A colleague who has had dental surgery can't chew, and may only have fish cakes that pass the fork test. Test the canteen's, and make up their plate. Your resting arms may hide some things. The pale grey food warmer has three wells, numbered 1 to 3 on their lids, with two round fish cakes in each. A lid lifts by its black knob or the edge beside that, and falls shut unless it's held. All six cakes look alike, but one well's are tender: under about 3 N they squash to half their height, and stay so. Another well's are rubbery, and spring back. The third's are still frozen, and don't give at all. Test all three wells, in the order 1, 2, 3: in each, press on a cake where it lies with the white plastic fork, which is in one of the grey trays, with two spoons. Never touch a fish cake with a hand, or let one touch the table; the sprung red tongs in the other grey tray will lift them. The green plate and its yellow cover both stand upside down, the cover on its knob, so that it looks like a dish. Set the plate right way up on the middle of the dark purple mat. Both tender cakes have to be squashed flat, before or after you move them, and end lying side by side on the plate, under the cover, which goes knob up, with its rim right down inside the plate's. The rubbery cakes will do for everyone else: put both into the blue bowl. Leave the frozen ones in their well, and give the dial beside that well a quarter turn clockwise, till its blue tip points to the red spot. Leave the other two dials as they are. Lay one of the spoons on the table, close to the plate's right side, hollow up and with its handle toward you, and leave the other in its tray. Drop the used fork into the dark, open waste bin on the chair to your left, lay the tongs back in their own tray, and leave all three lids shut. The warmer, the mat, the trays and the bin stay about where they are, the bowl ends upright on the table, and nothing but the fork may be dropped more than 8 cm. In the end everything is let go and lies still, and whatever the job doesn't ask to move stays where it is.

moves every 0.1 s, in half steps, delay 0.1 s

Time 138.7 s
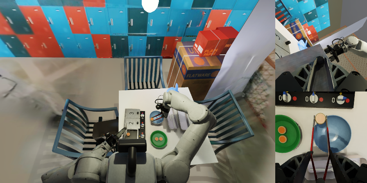C551 R558765401491600499501501600038e583657337 L480759368572483567519412457017e388726277

R525522536
R522536532e495544520
R523536526e499542517
R509534513
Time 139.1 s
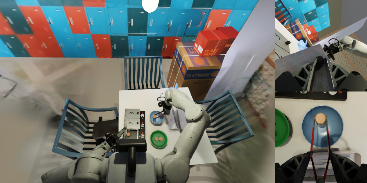C551 R562770407491600500501500600038e581663340 L480759368572483567519412457017e388726277

R505534504
R500532500
R502524501
R500520500
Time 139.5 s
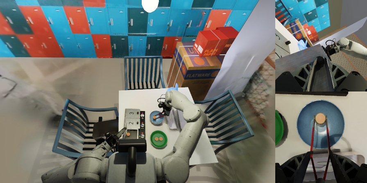C551 R563775408491600500501500600038e581667342 L480759368572483567519412457017e388726277

R500512500
R499510502
R500508504
R499510502
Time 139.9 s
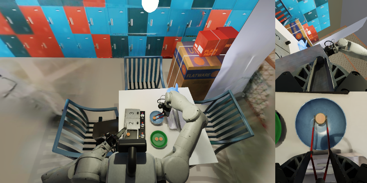C551 R563778408491600500501500600038e580668343 L480759368572483567519412457017e388726277

R500510500
R500512500
R499510502
R499506502500500500509
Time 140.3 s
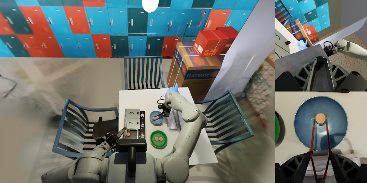C551 R563780408491600500501501600038e580669343 L480759368572483567519412457017e388726277

hold
hold
hold
hold
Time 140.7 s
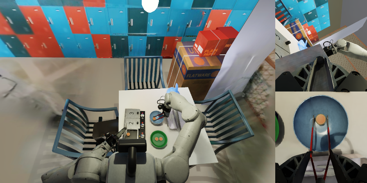C551 R563780408491600500501500600040e580670343 L480759368572483567519412457017e388726277

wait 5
R500486500
R500470500
R502436501
R503410499
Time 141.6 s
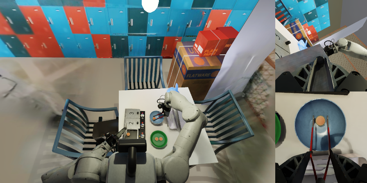C551 R562776408491600499501501600040e581667342 L480759368572483567519412457017e388726277

R486428478
R468462454e533464462
R463482441e533478467
R459488446
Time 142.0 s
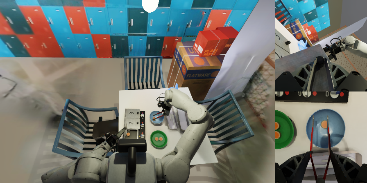C551 R558764401491600500502501600040e585659336 L480759368572483567519412457017e388726277

R458494443
R457500436
R471500458
R471500458
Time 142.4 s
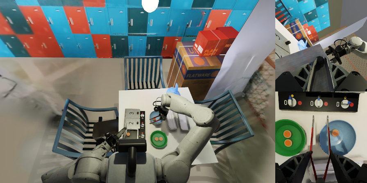C551 R551764392491600500501500600040e589656332 L480759368572483567519412457017e388726277

R466500449
R455500435
R472500461e517506486
R470500460e516510490
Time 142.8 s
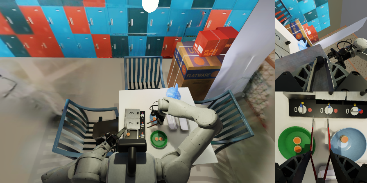C551 R544764382491600500501500600040e591655329 L480759368572483567519412457017e388726277

R462502449
R451502435
R471500462
R462502472
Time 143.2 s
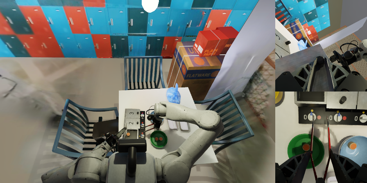C551 R537765373491600500501500600040e592657328 L480759368572483567519412457017e388726277

R447506471
R433510460499498502500
R460506473
R458508487498498504500
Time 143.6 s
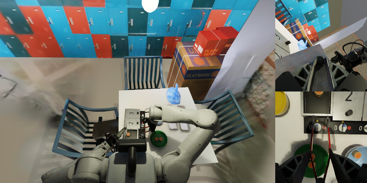C551 R526766367490600500502500600040e589658332 L480759368572483567519412457017e388726277

R441512499
R435514498501500503500e455504539
R456510499e464494525
R467508500
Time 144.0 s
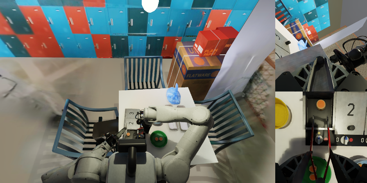C551 R515768367488599501502500600040e584660338 L480759368572483567519412457017e388726277

R468508503499500502500
R466506502
R474506503e471490515
R479504501e471484511
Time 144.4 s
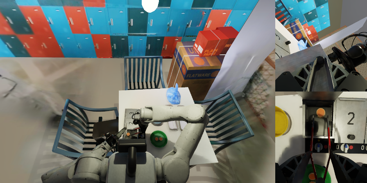C551 R508769367486599500502500600040e579660341 L480759368572483567519412457017e388726277

R488502503
R489502504
R490502502
R491504500e483486503
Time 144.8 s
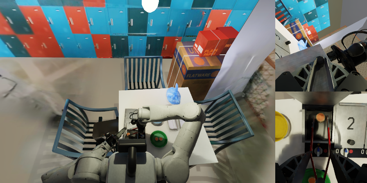C551 R506770368487599500502500600040e575658343 L480759368572483567519412457017e388726277

R491502500499500502500e479482503
R494502504
R497500505
hold
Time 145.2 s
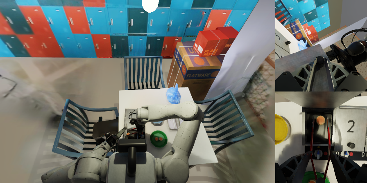C551 R504770368486599500501500600040e572657343 L480759368572483567519412457017e388726277

hold
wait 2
R501510498
R501520498
R501532498
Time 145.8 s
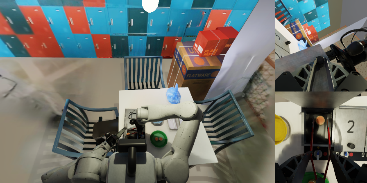C551 R504772368486599500502500600040e571658344 L480759368572483567519412457017e388726277

R502540501
R502534501
R503526499
R502514501
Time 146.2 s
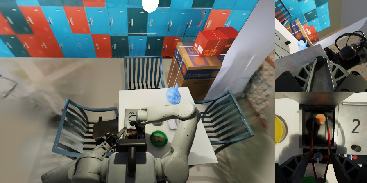C551 R503778368486599500502500600040e570661346 L480759368572483567519412457017e388726277

R503506499e493494501
R501500503502500501490e494490499
hold
hold
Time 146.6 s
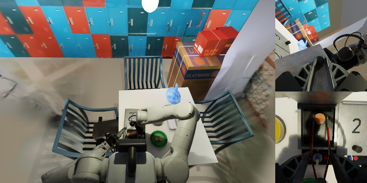C551 R504779368486599500502500600038e569661346 L480759368572483567519412457017e388726277

R501500498500498500484
R501500498500498500484
R501500498501500498484
R503492499
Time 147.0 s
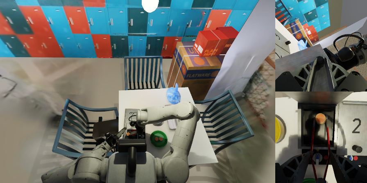C551 R504779368486599500502500600038e569660346 L480759368572483567519412457017e388726277

R504482500
R509464500
R511450501
R508456502
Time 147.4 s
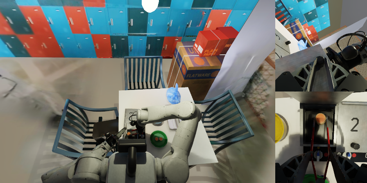C551 R505773368486599500502500600038e571657344 L480759368572483567519412457017e388726277

R505468503
R503486499
R500494500
hold
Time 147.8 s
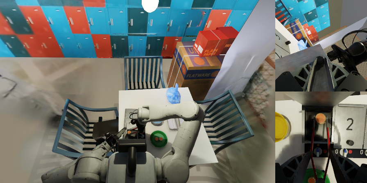C551 R506769368486599501502500600038e572654342 L480759368572483567519412457017e388726277

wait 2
R513496500
R527496499
R552494498499500497490
R567490494
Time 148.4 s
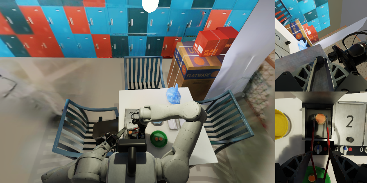C551 R509768368487599500501500600038e575653340 L480759368572483567519412457017e388726277

R563490496500500496490
R563492498 L506502501500500504490
R568490501502500496490 L511502501500500509490
R576490502500502496490 L513502501501500512490
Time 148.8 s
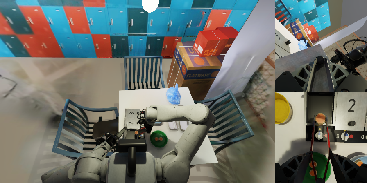C551 R525766367490599500501500600038e582650334 L481760368572485567522412457017e388725277

R568492516500500496490 L518506499501500518490
R565494535500500496490 L524508500500500524490
R563494545503502495490 L526508501501500527490
R560496552e511508496 L524510500501500527490
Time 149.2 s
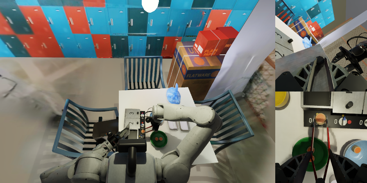C551 R538765372493600500501500600038e586648329 L486761368574496567535417456017e386724278

R554496556500502496490e507512503 L524510500501500527490
R552498559 L524512500501500527490
R550500559502500496490 L522514499501500527490
R553500558501500494490 L522514499499500526490
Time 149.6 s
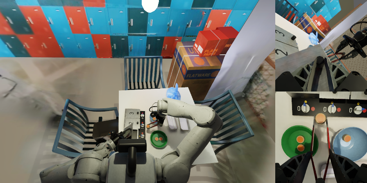C551 R548764383495600500501500600038e586650330 L491763368573510567551426456017e386723280

R554500556 L522514499500500524490
R534500536 L513508500500500513490
R535502534500502496490 L513510500501500516490
R542502544 L518516499501500522490
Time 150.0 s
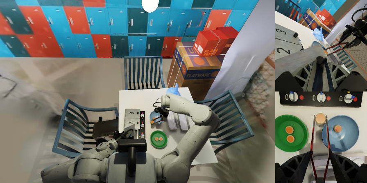C551 R555763391497600500501501600038e584651333 L494766368571521567561434456017e387724281

R554500558501500494490 L522518501501500527490
R536502537 L513512500500500515490
R532504535e499522513 L513512501500500515490
R542506544499500497490e496530518 L515520500501500522490
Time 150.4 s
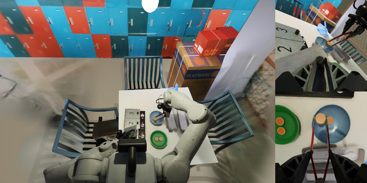C551 R563763400500600499501501600038e582655336 L498769368567531567570444455017e389727283

R550506554502502496490 L518522499502500525490
R535530538 L520526500501500531490
R520552523 L520532500501500536490
R510542507 L513520500501500522490
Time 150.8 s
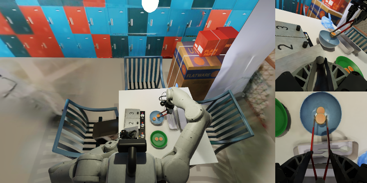C551 R570769408501600500502500600038e581660340 L501774368559544567580461455017e393732286

R505534503 L511520501501500521490
R501536503 L511526501502500525490
R501540498 L511526501500500524490
R500522500 L506514501499500513490
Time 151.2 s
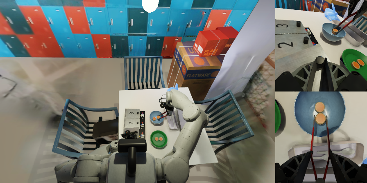C551 R571776408501600500502500600038e580665342 L503779368552553568585475454017e398736288

R499512502 L504514500500500513490
R499508502 L504520500501500518490
R500510500 L506520501501500518490
R500508500 L504516500500500515490
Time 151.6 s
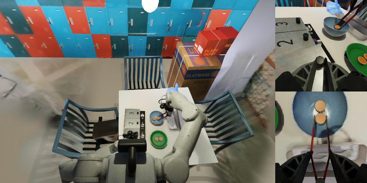C551 R571778408501600500502500600038e579667343 L504782368546558568588484454017e402739290

R499506502 L504514500500498513490
R499504502 L502508501501498507490
L502508501501500507490
L502510501500500509490
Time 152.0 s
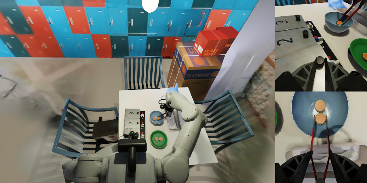C551 R571778408501600500502500600038e579667343 L505784368542560568589490455017e404741291

L502510501499500511490
L502508501500500509490
R499500502501500498509 L500504500500500504519
L500502500500500500519
